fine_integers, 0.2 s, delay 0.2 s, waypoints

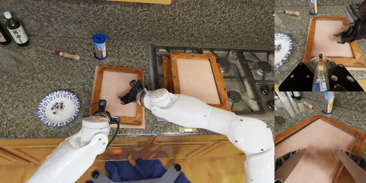R 641 122 35, 60 42 -68, 57 -82 0, 84. L 502 232 78, 59 -7 -80, -12 -99 0, 10. Camera 151 199 878, 50 -14 -86, -10 -99 11
64137,12156,3483,-25620,-7962,-11081,8447,50240,23166,7802,29466,-1772,9708,991

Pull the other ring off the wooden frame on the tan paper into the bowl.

64082,11859,3774,-25924,-7961,-10767,8459,54141,40826,7252,29312,-776,10818,0
